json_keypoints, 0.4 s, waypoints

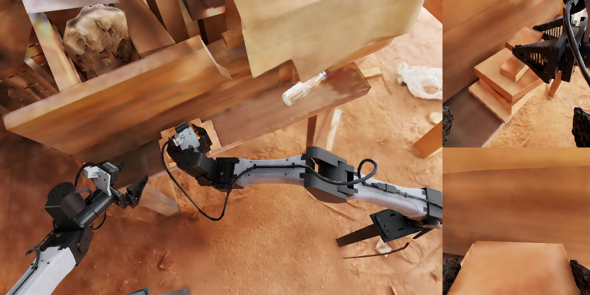R 428 113 98, 95 22 -21, 23 -97 2, 82. L 328 269 150, 61 -70 -36, -74 -67 5, 90. Camera -11 10 839, 43 0 -90, -28 -95 -13
{"right": {"points": [313.3, 86.7, 123.9, 416.0, 162.7, 97.4, 439.2, 63.0, 98.9]}, "left": {"points": [254.6, 353.6, 193.1, 286.9, 232.1, 152.6, 368.7, 305.9, 146.8]}}

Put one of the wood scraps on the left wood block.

{"right": {"points": [311.7, 85.9, 114.2, 420.2, 138.5, 85.5, 432.4, 77.8, 87.1]}, "left": {"points": [253.9, 353.9, 193.0, 286.4, 232.2, 152.7, 368.6, 307.1, 146.6]}}
